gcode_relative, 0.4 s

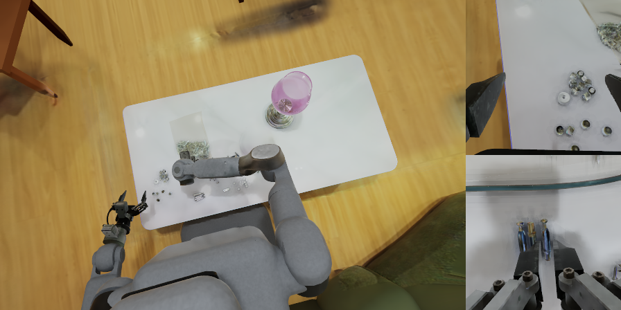R 322 76 13, 0 0 -100, 0 -100 0, 13. L 294 335 183, 78 -20 -59, -24 -97 2, 88. Camera 193 -97 1232, 15 -3 -99, -23 -97 0

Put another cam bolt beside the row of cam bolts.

T1 G91 G1 X-0.5 Y0.3 Z8.1 A0.0 B0.0 C0.0 S12.2
